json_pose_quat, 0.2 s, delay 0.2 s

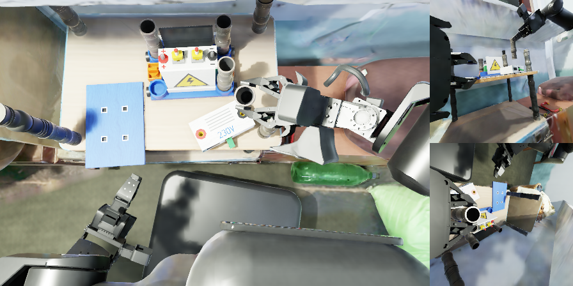R 340 3 229, 33 78 -53, 93 -17 33, 37. L 170 261 25, 90 -43 5, 12 13 -99, 35. Camera 168 55 730, 16 1 -99, 5 -100 0
{"right": {"position": [0.340, 0.003, 0.229], "rotation": [0.183, -0.619, -0.618, -0.449], "gripper": 0.037}, "left": {"position": [0.170, 0.261, 0.025], "rotation": [0.436, -0.319, 0.610, -0.579], "gripper": 0.035}}

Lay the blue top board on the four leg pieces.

{"right": {"position": [0.329, 0.111, 0.229], "rotation": [0.250, -0.639, -0.572, -0.450], "gripper": 0.025}, "left": {"position": [0.175, 0.327, 0.010], "rotation": [0.385, -0.363, 0.606, -0.594], "gripper": 0.034}}
